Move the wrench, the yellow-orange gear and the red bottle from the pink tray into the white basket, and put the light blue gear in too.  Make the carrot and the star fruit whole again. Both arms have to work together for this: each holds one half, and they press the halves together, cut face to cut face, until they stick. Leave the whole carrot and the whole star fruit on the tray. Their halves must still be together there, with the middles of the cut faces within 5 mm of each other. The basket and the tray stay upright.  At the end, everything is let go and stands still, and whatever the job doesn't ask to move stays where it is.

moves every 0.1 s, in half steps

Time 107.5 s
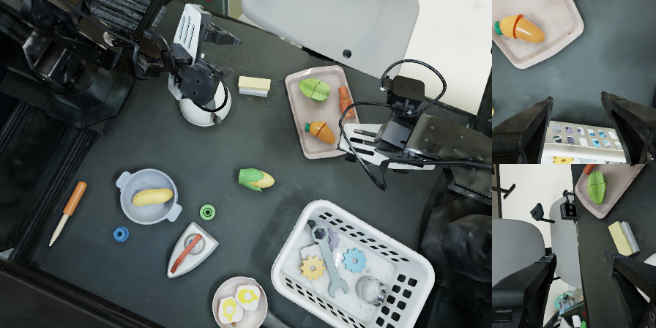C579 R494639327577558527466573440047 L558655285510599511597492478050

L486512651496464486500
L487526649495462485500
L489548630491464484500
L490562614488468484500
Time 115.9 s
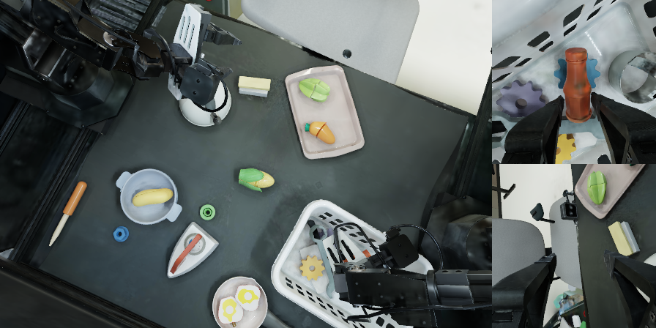C579 R495639327577558527466573440047 L554681229526596502548489413027

L524516497501500490515
L522512496501498490500
L514484496500498494500
L507456495500500497500
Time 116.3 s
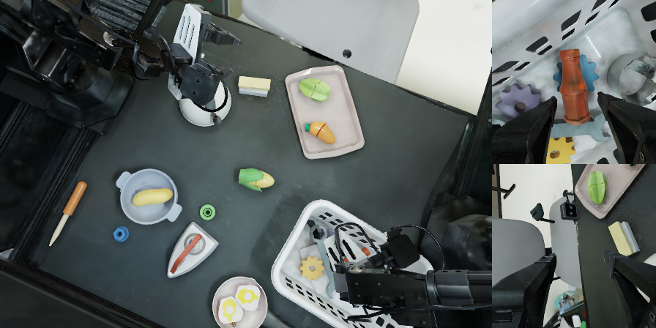C579 R495639327577558527466573440047 L555680229527596502548488413042

L501410496
L501378496
L518368500
L534368504500502497500
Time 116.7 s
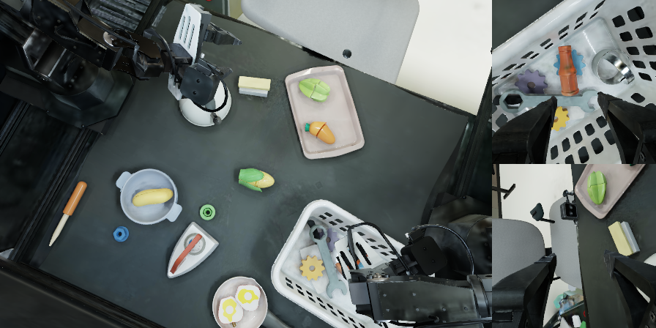C579 R495639327577558527466573440047 L556660229526597502548489413042

L540398503
L538428502
L524466500
L514488499
